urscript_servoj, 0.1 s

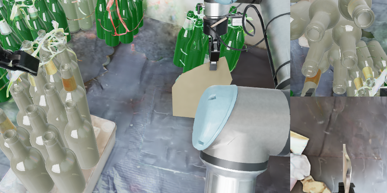R joints 94 -45 39 -64 -97 -85, 688 -134 219, -33 -14 -93, -94 2 33, 7. L joints 73 -127 111 -104 -82 -16, 374 341 426, 50 -1 -87, -1 100 -2, 87. Camera -4 1 850, 63 9 -77, 16 -99 2
servoj([1.6377, -0.7789, 0.6776, -1.1213, -1.6959, -1.4827]) # right
rq_move(236) # right
servoj([1.2670, -2.2138, 1.9420, -1.8093, -1.4331, -0.2793]) # left
rq_move(2) # left

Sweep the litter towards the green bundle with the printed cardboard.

servoj([1.6380, -0.7907, 0.7541, -1.1957, -1.6876, -1.4849]) # right
rq_move(255) # right
